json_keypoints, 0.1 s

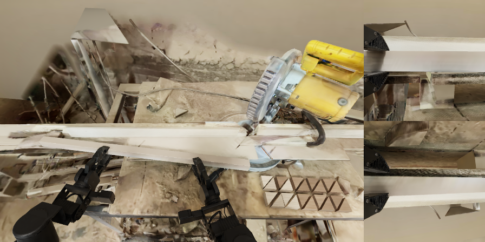R 448 148 102, 71 70 -12, 13 4 99, 35. L 323 499 101, 96 23 -14, -13 -5 -99, 35. Camera 131 48 749, 57 29 -77, 45 -89 0
{"right": {"points": [363.0, 64.8, 116.3, 444.3, 147.1, 74.3, 451.5, 149.4, 129.0]}, "left": {"points": [207.8, 470.6, 118.1, 319.7, 497.3, 74.2, 326.9, 499.9, 128.7]}}

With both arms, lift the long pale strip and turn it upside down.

{"right": {"points": [361.8, 65.6, 115.2, 441.6, 147.2, 59.9, 452.2, 150.7, 141.4]}, "left": {"points": [207.2, 470.5, 116.2, 317.0, 497.5, 58.8, 327.8, 501.4, 140.1]}}
